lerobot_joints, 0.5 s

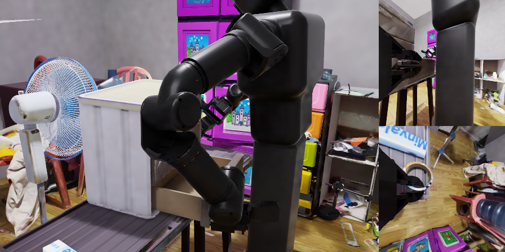R joints -28 -58 59 -109 -91 22 -48, 451 -253 29, 58 0 -81, 0 -100 0, 11. L joints 136 114 36 -107 -61 31 66, 63 139 80, 33 -94 -1, 0 1 -100, 12. Camera -286 998 540, 50 -82 -29, -85 -52 0
{"right_j1.pos": -28.1, "right_j2.pos": -57.8, "right_j3.pos": 59.1, "right_j4.pos": -108.7, "right_j5.pos": -90.9, "right_j6.pos": 22.2, "right_j7.pos": -48.0, "right_grip.pos": 11, "left_j1.pos": 136.4, "left_j2.pos": 113.9, "left_j3.pos": 35.7, "left_j4.pos": -107.0, "left_j5.pos": -61.5, "left_j6.pos": 30.6, "left_j7.pos": 65.7, "left_grip.pos": 13}

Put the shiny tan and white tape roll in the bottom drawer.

{"right_j1.pos": -28.0, "right_j2.pos": -62.6, "right_j3.pos": 58.5, "right_j4.pos": -116.3, "right_j5.pos": -93.7, "right_j6.pos": 24.4, "right_j7.pos": -49.0, "right_grip.pos": 0, "left_j1.pos": 136.4, "left_j2.pos": 113.9, "left_j3.pos": 35.7, "left_j4.pos": -107.0, "left_j5.pos": -61.5, "left_j6.pos": 30.6, "left_j7.pos": 65.7, "left_grip.pos": 0}
